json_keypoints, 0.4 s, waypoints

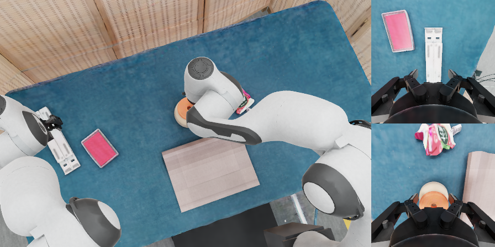R 587 0 71, 0 0 -100, -100 -6 0, 85. L 608 533 79, -1 -1 -100, -32 95 -1, 85. Camera 250 125 1206, 24 -6 -97, -25 -97 0
{"right": {"points": [586.3, 0.3, 191.2, 639.2, 3.2, 71.4, 534.4, -3.1, 71.0]}, "left": {"points": [609.1, 534.6, 199.0, 591.7, 582.6, 78.4, 625.2, 483.2, 79.6]}}

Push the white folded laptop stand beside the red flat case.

{"right": {"points": [577.2, -36.6, 234.2, 629.3, -33.2, 114.1, 524.5, -39.7, 114.3]}, "left": {"points": [606.6, 533.9, 139.2, 590.0, 582.7, 18.8, 623.4, 483.2, 19.6]}}
